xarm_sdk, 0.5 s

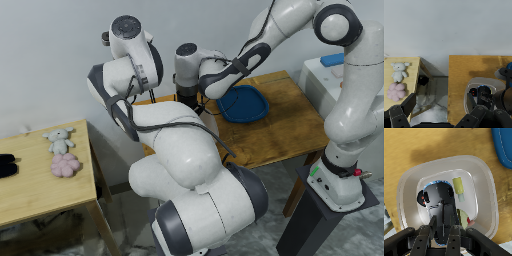R 351 161 141, 1 -2 -100, -31 -95 2, 26. L 354 361 413, 50 0 -87, 2 -100 1, 87. Camera -513 416 1164, 61 -19 -77, -30 -95 0
right.set_servo_cartesian([351.1, 160.8, 140.8, 179.0, -1.1, -18.1])
right.set_gripper_position(248)
left.set_servo_cartesian([354.3, 361.2, 413.1, 179.4, -30.0, 1.2])
left.set_gripper_position(844)

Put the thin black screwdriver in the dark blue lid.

right.set_servo_cartesian([351.8, 166.2, 124.0, 178.1, -2.5, -17.9])
right.set_gripper_position(256)
left.set_gripper_position(850)
